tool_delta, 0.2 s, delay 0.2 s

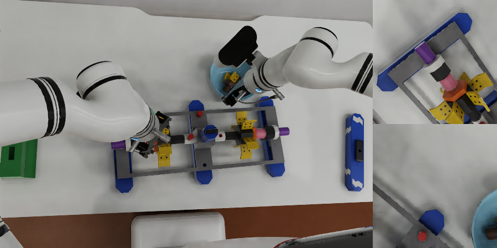R 242 754 265, -9 99 12, 66 -3 76, 27. L 53 690 135, 25 97 4, 51 -17 85, 57. Camera 892, 16 96 23, 99 -17 0

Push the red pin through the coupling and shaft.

R514460499498502515499 L538466486502505516500
